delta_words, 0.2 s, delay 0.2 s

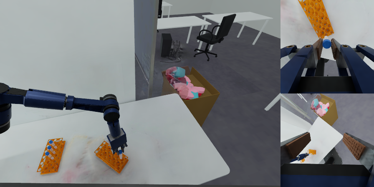R 502 261 228, -2 82 57, 79 36 -50, 75. L -110 748 325, 0 100 0, 84 0 54, 21. Base. Camera 972, 0 68 73, 100 0 0

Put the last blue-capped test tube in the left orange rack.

R right 0 L left 21 down 7 away 6 tipnear 1 tipright 1 close 12
